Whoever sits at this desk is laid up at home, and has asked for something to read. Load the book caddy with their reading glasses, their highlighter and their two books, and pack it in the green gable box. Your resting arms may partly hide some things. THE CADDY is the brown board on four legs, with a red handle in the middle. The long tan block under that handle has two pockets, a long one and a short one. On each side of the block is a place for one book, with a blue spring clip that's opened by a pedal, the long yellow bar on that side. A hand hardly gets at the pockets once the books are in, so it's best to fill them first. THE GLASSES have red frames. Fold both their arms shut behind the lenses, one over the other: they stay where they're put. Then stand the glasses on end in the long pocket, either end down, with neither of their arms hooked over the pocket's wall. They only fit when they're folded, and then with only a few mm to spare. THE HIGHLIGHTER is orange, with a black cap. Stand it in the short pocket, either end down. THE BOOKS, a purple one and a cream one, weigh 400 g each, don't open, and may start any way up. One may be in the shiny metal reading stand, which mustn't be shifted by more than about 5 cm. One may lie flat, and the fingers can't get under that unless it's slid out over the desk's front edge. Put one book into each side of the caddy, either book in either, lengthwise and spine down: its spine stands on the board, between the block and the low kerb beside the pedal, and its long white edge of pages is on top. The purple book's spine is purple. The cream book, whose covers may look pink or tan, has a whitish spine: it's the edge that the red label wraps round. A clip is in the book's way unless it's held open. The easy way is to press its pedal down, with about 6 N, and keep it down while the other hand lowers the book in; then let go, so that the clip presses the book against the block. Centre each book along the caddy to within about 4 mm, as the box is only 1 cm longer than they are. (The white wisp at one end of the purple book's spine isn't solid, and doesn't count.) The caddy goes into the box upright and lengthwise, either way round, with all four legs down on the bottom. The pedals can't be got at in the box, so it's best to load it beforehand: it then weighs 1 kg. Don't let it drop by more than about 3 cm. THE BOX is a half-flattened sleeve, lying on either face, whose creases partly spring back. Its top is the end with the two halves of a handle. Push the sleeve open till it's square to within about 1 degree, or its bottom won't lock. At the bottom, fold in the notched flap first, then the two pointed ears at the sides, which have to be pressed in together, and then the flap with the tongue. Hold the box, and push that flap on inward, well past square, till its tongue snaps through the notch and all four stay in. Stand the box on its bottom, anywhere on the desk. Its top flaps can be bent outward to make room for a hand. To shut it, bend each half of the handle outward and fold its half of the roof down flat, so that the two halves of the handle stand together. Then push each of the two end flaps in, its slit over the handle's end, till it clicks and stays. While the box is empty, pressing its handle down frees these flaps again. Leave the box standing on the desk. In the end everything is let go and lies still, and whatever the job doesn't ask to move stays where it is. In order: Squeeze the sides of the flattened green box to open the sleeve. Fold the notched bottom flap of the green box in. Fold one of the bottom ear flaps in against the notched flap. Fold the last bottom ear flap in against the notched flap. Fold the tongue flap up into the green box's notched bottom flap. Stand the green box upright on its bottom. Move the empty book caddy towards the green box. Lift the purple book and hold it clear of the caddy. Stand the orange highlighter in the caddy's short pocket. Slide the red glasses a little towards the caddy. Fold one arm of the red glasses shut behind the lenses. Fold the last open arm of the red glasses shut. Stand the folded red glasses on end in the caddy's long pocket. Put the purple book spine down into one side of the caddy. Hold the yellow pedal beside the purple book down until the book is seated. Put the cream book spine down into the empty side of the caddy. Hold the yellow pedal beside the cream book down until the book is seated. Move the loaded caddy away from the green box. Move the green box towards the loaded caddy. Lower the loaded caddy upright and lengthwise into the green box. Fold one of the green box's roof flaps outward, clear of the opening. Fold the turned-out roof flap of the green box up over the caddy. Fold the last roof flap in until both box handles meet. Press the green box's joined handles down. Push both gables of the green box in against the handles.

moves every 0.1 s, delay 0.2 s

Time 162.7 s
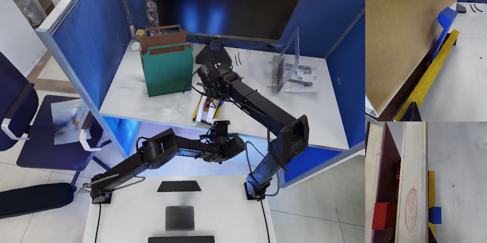C560 R535671390523576560593500464019 L535704371493523597600500507000

R500512502 L491518501498499506500
R499511499498500501490 L491518501498499506500
R498510497496499501490 L490518501498499506500
R497511495495499501490 L490518501498499506500
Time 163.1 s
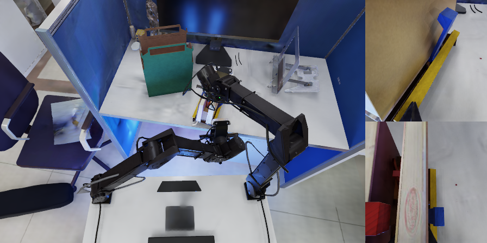C560 R535675390523576561593501464019 L535704371493523597600500507000

R497513494494498501490 L491518501498499505500
R498510495495499501514 L490518501498499505500
R498509496495499501511 L490518501499499506500
R498509496495499501509 L491518501499499506500
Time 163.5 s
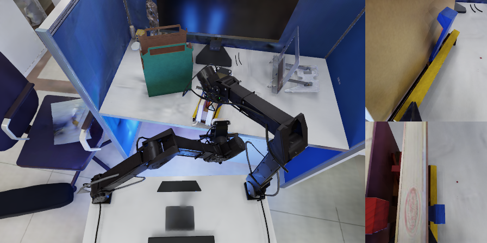C560 R535676390522577560593501464019 L535704371493523597600500507000

R498510495495499501500 L491517501498499506500
R498511495495499501500 L490518502498499506500
R498511495495499501500 L490518502498499506500
R498511495495499501500 L490517501499499505500
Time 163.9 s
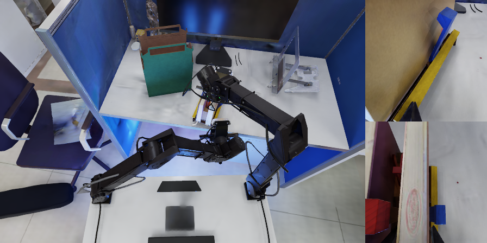C560 R534676390522577560593501464028 L535704371493523597600500507000

R499511494495499501500 L490518501498499505500
R500505498498500500500 L489505502500497504500
R502497502501501498500 L488493502502495503500
R502496502 L487485497504494502500
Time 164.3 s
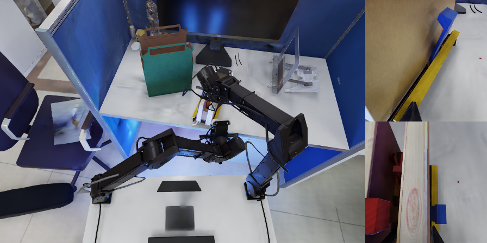C560 R534676390522577560593501464028 L535704371493523597600500507000

L486478493506493501500
R497494492 L487478486506492501500
R494486487 L490477483506493499500
R494484485 L491481484506494499500
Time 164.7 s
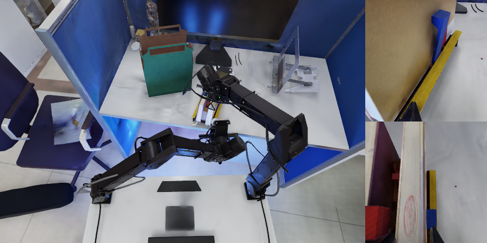C560 R535674391524575562593501463028 L534701369492523597600502508000

R498492488 L490485492506494499500
R499496489496500499500 L490488499506494500500
R499495489497500500500 L490490503506494500500
R498495490 L491490503506494500500
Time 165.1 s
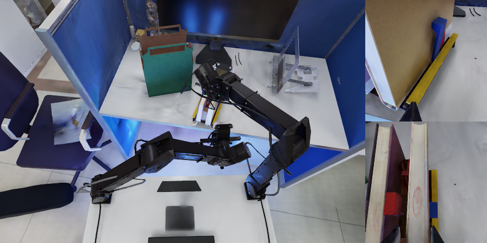C560 R533668388523575562593502463028 L535698363491523597600501509000

R499496491 L491491503506495500500
R499498492497500499500 L491492503506495500500
R499498492497500499500 L491493503506495500500
R499498492497500499500 L491492503506495500500
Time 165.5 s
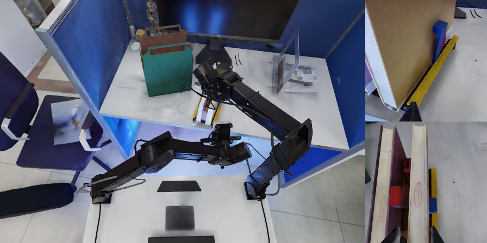C560 R532664385523575563593502463028 L535697363491523597600500509000

R499498492497499499500 L491492503506495500500
R500500493497499499500 L491491503506495501500
R501502495497500499500 L491491503506495501500
R501504496497500499500 L491492503506495501500
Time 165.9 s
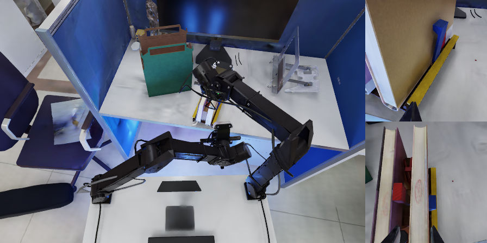C560 R532662384523575563593502463028 L535697363491523597600500509000

R501505496497500499500 L491491503506495501500
R500505496496499499500 L491491503506495501500
R500505496496499499500 L491491503506495501500
R500505497497499500500 L491492503506495500500
R500506497497499500500 L491491503506495500500
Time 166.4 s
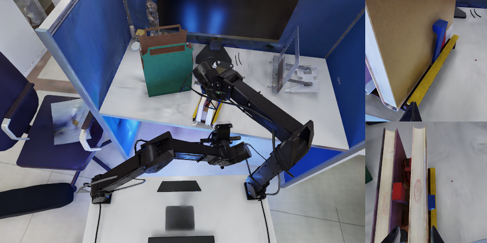C560 R532661384523574563593502463028 L535697363491523597600501509000

R500506497497499500500 L491491503506495500500
R500506496496500500500 L491491503505495501500
R500506496496500500500 L491491503505495501500
R500506496496499499500 L491491503506495500500
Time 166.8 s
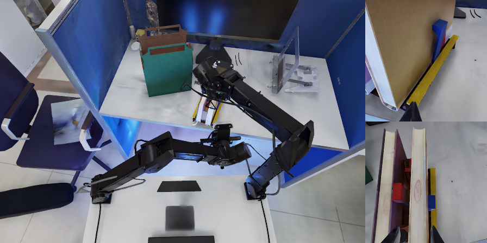C560 R532661384523574563593502463028 L535697363491523597600500509000

R499507497496499499500 L491493503506495500500
R499507497496499499500 L491492503506495500500
R499507497496499499500 L491492503506495501500
R500506496497499499500 L491492503506495501500
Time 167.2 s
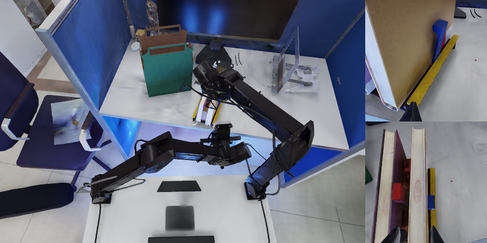C560 R532661384523574563593502463028 L535697363491523597600500509000

R500506496497499499500 L491491503506495501500
R499506497497499500500 L491492503506495500500
R500505497 L491492503506495500500
R500505497 L490492503505495501500
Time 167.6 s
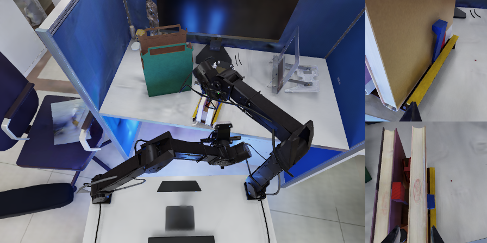C560 R532662384524575562593502463028 L535697363491523597600500509000

R499505497 L490491503505495501500
R499505497 L491491503506495501500
R500505497 L492491503506495500500
R500505497 L492491503506495500500
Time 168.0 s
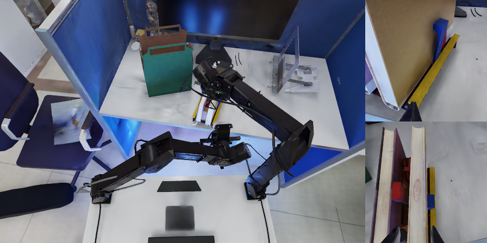C560 R532662384524575562593502463028 L535698363491523597600501509000

R499505497 L491491503506495500500
R499505497 L491491503506495500500
R502505500489487499511 L468491502501496501500
R504505502480475499511 L446490501496497502500
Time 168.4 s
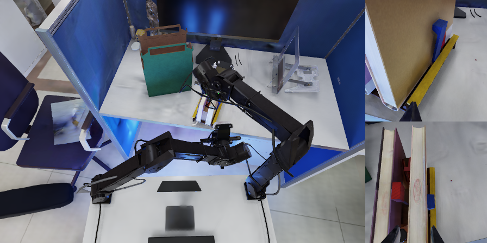C560 R532662384524575562593502463028 L535697363491523597600501509000

R504504503477466500506 L434488508494500500500
R501506501478462500500 L432490515494502499500
R499506500483459503500 L434490526496506498500
R499506500486458505500 L437490533498510498500
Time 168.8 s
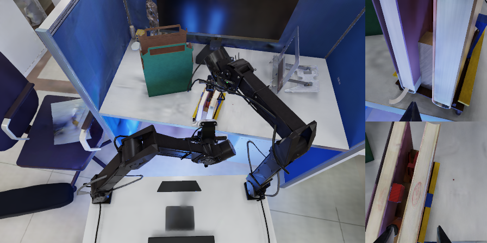C560 R535661386508585551599497489039 L516696362493533594600504506000

R498503501492457508500 L441488541500514497500
R498503501496457511500 L443488545501516497500
R497501501502457513500 L444487545502517497500
R497499502507458514500 L444488544502518498500
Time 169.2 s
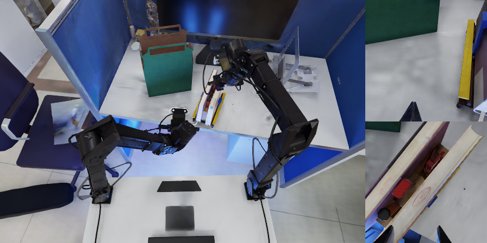C560 R537662388482591537593503536039 L492694374510540591599499489000

R497498503513460515500 L445489543502519498500
R497499503516462515500 L445490542501520498500
R496498503520466515500 L446492541501520498500
R496497503522469516500 L447492541501520499500
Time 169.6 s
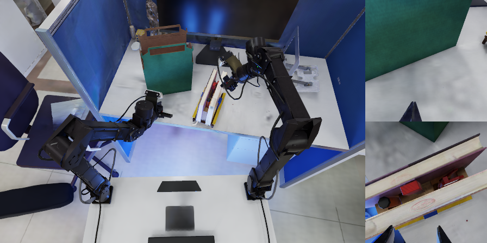C560 R539661390453583530565509575039 L470691390534540585594493466000

R495496502514480512500 L454494543502518500500
R493495499507489507500 L459498544503516500500
R493497497501495504500 L469500546505513500500
R493497497500497504500 L476500548506510501500
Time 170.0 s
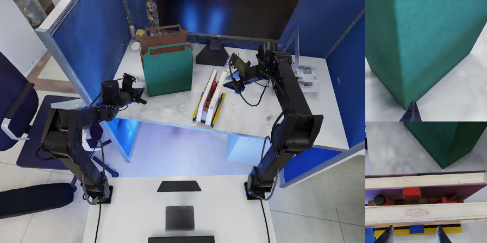C560 R540661392434570529540499592039 L451686406557537574581490443000

R494497497499498505500 L483500545507506501500
R494498497499498505500 L486500542508504501500
R494498497499498505500 L491503525505500501500
R494498497499498505500 L493503511
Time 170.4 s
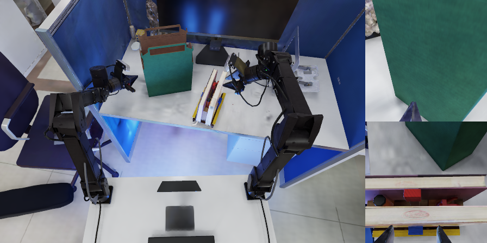C560 R540661393434569529538498592039 L443685423568530567572495430000

R494498496498498504500 L495502505500497501500
R494498496498498504500 L495502505500497501500
R495499496498498504500 L495503504500497501500
R495499496498498504500 L494505504500496501500
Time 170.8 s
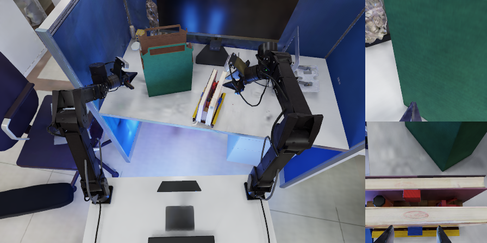C560 R540661393434569529538497592039 L442684426569528567570497429000

R495499496498498504500 L494505504500496501500
R495499496498498505500 L494505505500496501500
R495499496498498505500 L494505504499496501500
R495499496498498504500 L494505504499496501500
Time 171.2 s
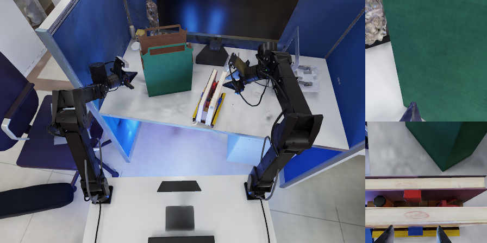C560 R539661393434569529538497592039 L442684426570527566570497428000

R495499496498498504500 L494505504499496501500
R495499496498498504500 L494504504499496501500
R495499496498498504500 L494504504499496501500
R495499497498498504500 L494504504500496501500
R495499497498498504500 L494504504500496501500
R496499497499499504500 L494504504500496502500
R496498497499499504500 L494504504499496502500
R496498498499499503500 L495504504499496501500
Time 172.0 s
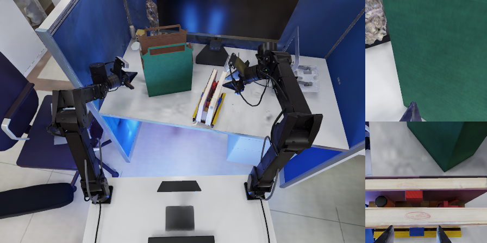C560 R539661392433569528537499593039 L442684426570527566570497428000

R496497498500499503500 L495503504500496501500
R496497498500499503500 L495502505500496501500
R497498498500499503500 L495503505500496501500
R496498497499499503500 L495503504500497501500
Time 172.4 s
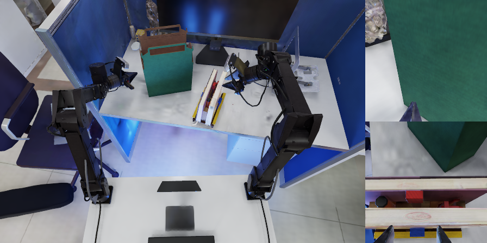C560 R539661392433569528537499593039 L442685426569528567570497429000

R496498497499499503500 L495503504500497501500
R497498497499499503500 L495503504500497501500
R497497497499499503500 L495502504500497501500
R496497497499499503500 L495502504500497501500
R496498497499499503500 L496501503500497501500
R496498497500499503500 L496501503500497501500
R497498497500499503500 L496502503500497501500
R497497498500499503500 L496502503
R496497498499499503500 L496502503
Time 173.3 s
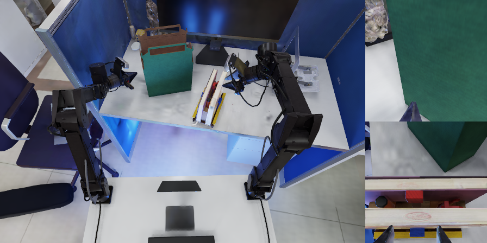C560 R539662392433569528537499593039 L441685427569528567570497429000

R496497498499499503500 L496501503
R488504501499499503500 L497501503
R482510503499498504500 L498501502
R480513504499499503500 L498501502
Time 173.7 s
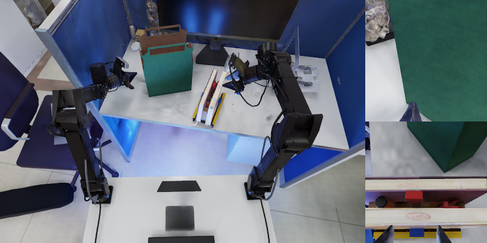C560 R539661392433568528537498593039 L441685427568529567571497430000

R488509503 L498501502
R490507503 L498501502
R491507503 L498501502
R490508502499499502500
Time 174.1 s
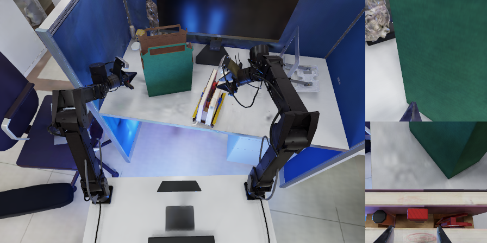C560 R533665393431567527536499593039 L441685427568529568571497430000

R492508502
R493507502
R492506501
R492506501
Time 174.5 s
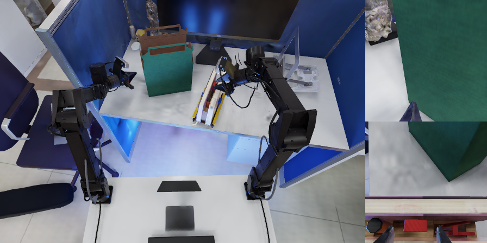C560 R531667395431567527536499593039 L441685427567529568572498431000

R493506501
R496505500498500502461
R497503499498500502461
R498502499498500502475
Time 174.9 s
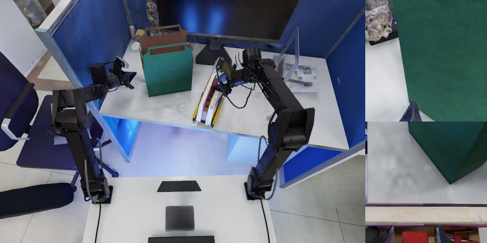C560 R528669395431567527536499593032 L441685428567529569572498431000

R498501498498500502481
R498501498498500502481
R498501498498500502480
R498502498
R498501498
R498501498
R498501498
R498501498
R498501498
R498501498
R498501499
R498501499
R498501498
R498501498
R498501498
R498501498
R498501499
R498501499
R498501499
R498501499
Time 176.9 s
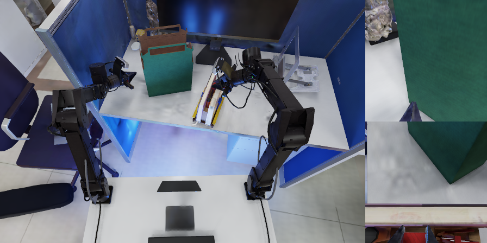C560 R528669395431567527536500593020 L441686428567529569572498431000

R498501499
R498501499
R498501499
R500482498502500504490
R502463497505502508490
R512454495507507510490
R520446494510510512490
R531451497514514510490
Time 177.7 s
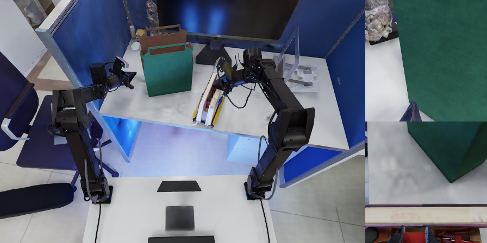C560 R530668395431567528540503592020 L441686428567529569572498431000

R538461498515517507490
R543469498513519504490
R545471499512521502490
R547470500513521501490
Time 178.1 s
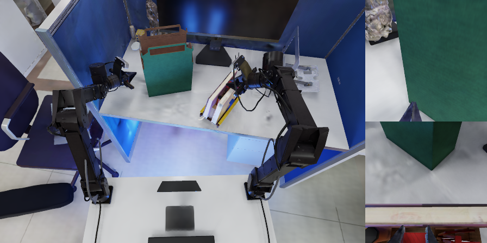C560 R546663392438563546562504578020 L441686428567529569572498431000

R548468501513521500490
R549468501514521499490
R550469501514521498490
R551469501513521497490
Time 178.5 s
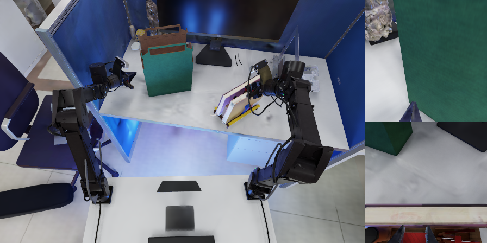C560 R565663389456565563584505554020 L441686428567529569572498431000

R552468501513522496490
R554467500514522495490
R556467500514523494490
R557466501513523493490
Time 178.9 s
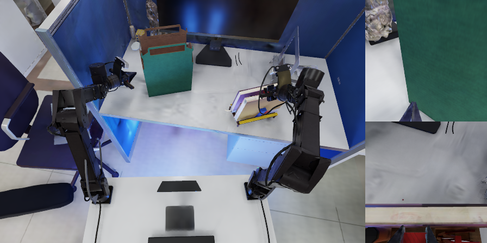C560 R585663386478565572597505525020 L441686428567529569572498431000

R558465500513523492490
R559464500513524491490
R562463500513524490490
R562464499512524490490
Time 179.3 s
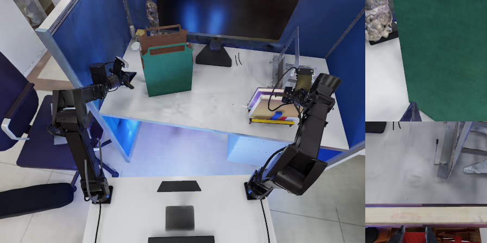C560 R605663382504566575600504492020 L441686428567529569572498431000

R562462499512524490490
R554463501512520488490
R547464504512516487490
R534471507512510487490
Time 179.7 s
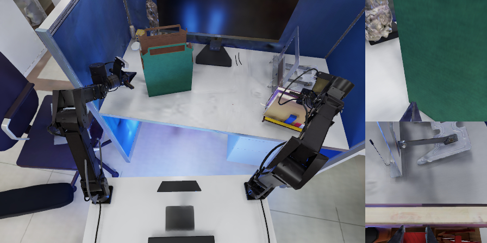C560 R624665379527568569592503461020 L441686428567529569572498431000

R524477509512505488490
R514482507508502491490
R509486503505502493490
R505495498501502496490
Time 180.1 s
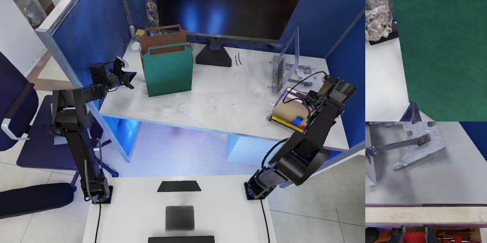C560 R632668378536566566586502450020 L441686428567529569572498431000

R504503495498502499490
R505502495498502499514
R505500495499502499511
R505500495499503498508
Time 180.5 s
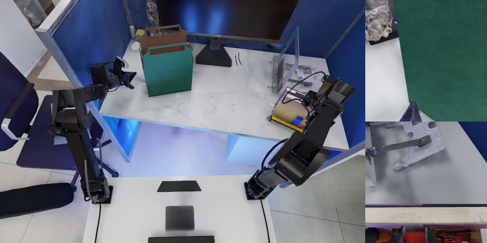C560 R631669378536566566587502450020 L441686428567529569572498431000

R504496497499502497500
R505495497499502496500
R506494497500501496500
R506494497500501496500
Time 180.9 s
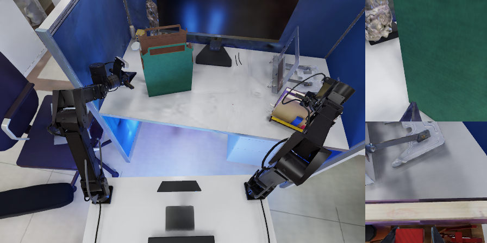C560 R631671377536567565586503449029 L441686428567529569572498431000

R506493498500501496500
R505493498500501496500
R505493498500501496500
R505493498500501496500
R505493498500501496500
R505493498500501496500
R505494498499501496500
R505496499500501497500
R503497500
R503497500
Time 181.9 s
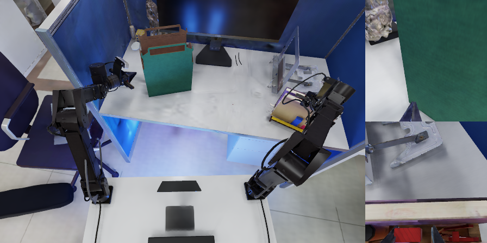C560 R632670377537567564586502448029 L441686428567529569572498431000

R503497500
R503497500
R503497500
R503497499
R502498499
R502498499
R502499499
R502499499
R502499499
R502499499
R502499499
R502499499
R502499499
R502499499
R492487494499499499500 L501499499
R482476489499498500500 L502499498501502500500
R467475497501492501500 L503498498
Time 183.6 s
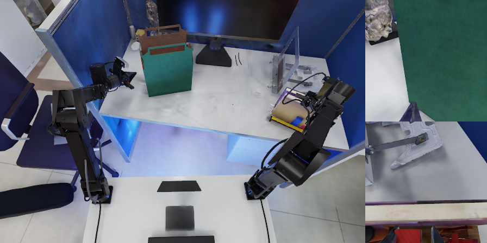C560 R632669377538566565586501449029 L441686427567529569572498431000

R456486508501486503500 L504496497502503499500
R443499524502477505470 L505496497502503499500
R436504534503472505470 L505496496502504499500
R431507541505469505483 L505496496502504500500
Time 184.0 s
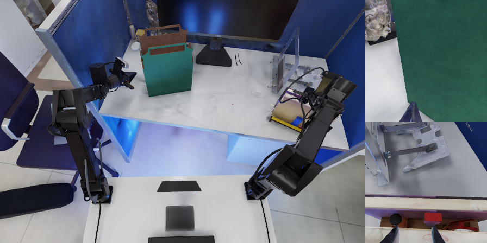C560 R622659376534563570590500456023 L441686427568528568571498430000

R431507544505468504500 L505496496502504500500
R432506544506468504500 L505496496502503500500
R431506543506468504500 L505496496503504500500
R431506542506468504500 L505496497502503500500
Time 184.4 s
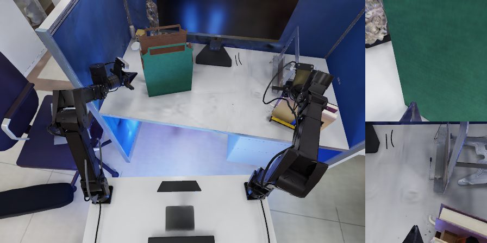C560 R599660390505559581599504491000 L442685426569527567570498428000

R432507541506468504500 L503495498502502500500
R432510540507468504500 L503496499
R432514539507469504500 L502496499
R433517537507469505500 L502496499
